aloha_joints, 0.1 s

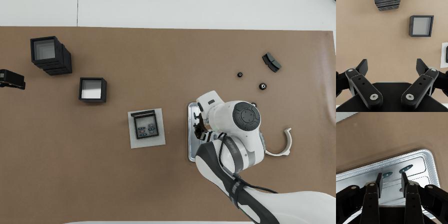R joints 10 11 15 -127 8 147 -53, 515 -132 54, 6 18 -98, 96 -29 1, 33. L joints 1 0 -3 -97 -1 101 1, 581 421 315, 3 -1 -100, 0 -100 1, 88. Camera 427 7 886, 15 -3 -99, 0 -100 3
[0.017, 0.002, -0.059, -1.691, -0.012, 1.756, 0.016, 1.00, 0.180, 0.194, 0.263, -2.215, 0.134, 2.564, -0.927, 0.37]

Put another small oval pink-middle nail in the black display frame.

[0.017, 0.002, -0.059, -1.691, -0.012, 1.756, 0.016, 1.00, 0.085, 0.134, 0.292, -2.259, 0.263, 2.494, -1.327, 0.37]
